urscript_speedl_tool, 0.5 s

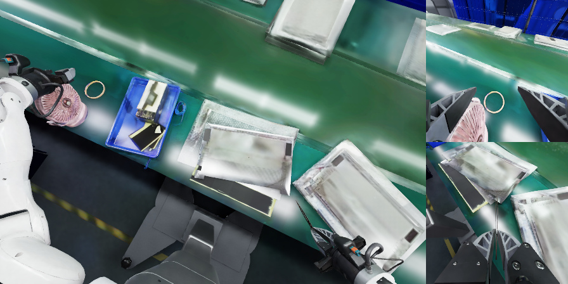R 314 627 -117, -24 85 47, 89 0 46, 4. L -519 541 396, 2 59 80, 100 -6 2, 79. Camera 723, 0 96 27, 100 0 0

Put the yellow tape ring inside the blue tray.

speedl(in_tool([0.000, 0.000, 0.000, 0.00, 0.00, 0.00]), a=5) # right
rq_move(255) # right
speedl(in_tool([-0.025, 0.125, 0.174, 0.06, -0.03, -0.22]), a=5) # left
rq_move(0) # left
